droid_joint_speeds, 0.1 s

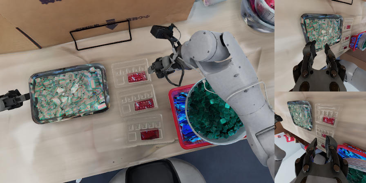R joints -49 -70 63 -88 -32 30 86, 461 -68 159, 13 55 -83, 3 -83 -55, 27. L joints 59 -56 -97 -67 24 -21 -87, 475 388 136, 32 -53 -79, -14 -85 51, 27. Camera 237 39 926, 21 -5 -98, -22 -98 0

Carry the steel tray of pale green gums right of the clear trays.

[-0.56, -0.24, -0.31, -0.27, 0.03, 0.24, -1.23, 0.84, -0.17, -0.03, 0.03, 0.77, 0.05, -0.45, 0.30, 0.84]
